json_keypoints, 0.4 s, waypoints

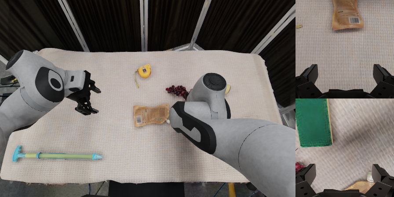R 494 -191 97, 1 1 -100, -86 50 -1, 85. L 482 219 191, 2 -45 -90, -100 -8 2, 85. Camera 232 -10 867, 39 2 -92, 8 -100 1
{"right": {"points": [492.0, -191.6, 217.0, 539.0, -216.8, 97.5, 448.5, -164.3, 96.6]}, "left": {"points": [478.7, 272.9, 298.8, 429.4, 215.1, 192.2, 533.7, 223.9, 190.6]}}

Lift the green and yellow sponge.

{"right": {"points": [502.2, -272.6, 223.9, 549.0, -296.5, 103.9, 455.1, -249.5, 103.9]}, "left": {"points": [500.7, 263.0, 288.1, 453.6, 180.9, 197.6, 558.1, 188.2, 197.4]}}
